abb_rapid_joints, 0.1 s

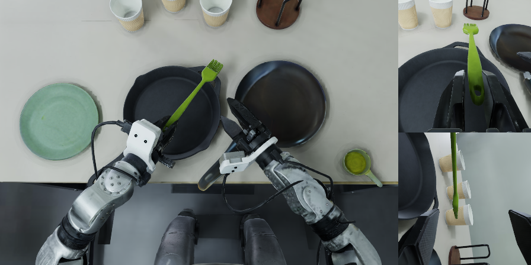R joints -25 -36 30 -15 -33 2 9, 344 -26 129, 76 65 -7, 22 -15 96, 66. L joints -23 53 -9 -32 -66 45 13, 324 86 128, 78 -50 -37, -52 -85 5, 13. Camera 149 8 865, 20 3 -98, 0 -100 -3
T_ROB_R: MoveAbsJ [-25.0,-36.3,30.3,-14.8,-32.6,2.1,9.1], vmax, fine, tool0;
T_ROB_R: g_MoveTo 66.4;
T_ROB_L: MoveAbsJ [-22.8,52.7,-9.2,-31.6,-66.2,45.0,12.5], vmax, fine, tool0;
T_ROB_L: g_MoveTo 13.3;

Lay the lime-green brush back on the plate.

T_ROB_R: MoveAbsJ [-22.7,-38.3,28.6,-16.6,-31.3,0.9,8.8], vmax, fine, tool0;
T_ROB_R: g_MoveTo 81.9;
T_ROB_L: MoveAbsJ [-12.6,55.4,-2.8,-35.3,-63.9,39.6,11.6], vmax, fine, tool0;
T_ROB_L: g_MoveTo 0.0;
